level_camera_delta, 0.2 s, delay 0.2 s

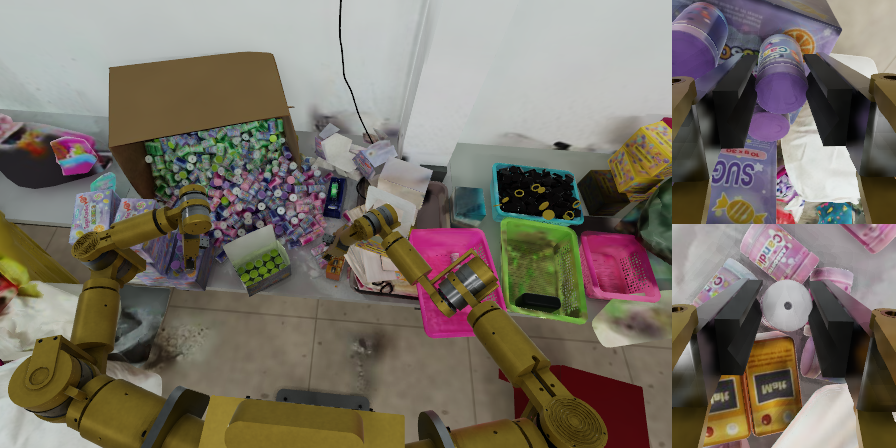R -12 1194 572, -26 92 28, 39 -16 91, 26. L -451 1100 471, -32 94 -8, 26 1 -96, 26. Camera 1243, 1 87 49, 100 -2 0

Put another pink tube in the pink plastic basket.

R500500500500500500474 L500499501499500499513
